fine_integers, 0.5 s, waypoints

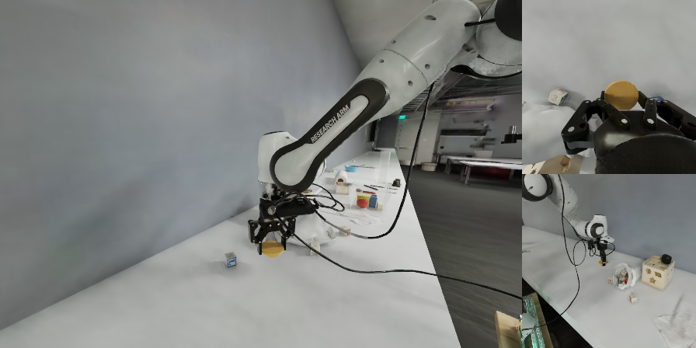R 579 154 58, 0 -1 -100, 40 92 -1, 72. Camera 222 522 391, 73 -65 -19, -66 -75 2
57947,15412,5825,-6472,-30729,125,7206

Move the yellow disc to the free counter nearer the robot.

49301,16150,5516,2923,-31314,-58,3133
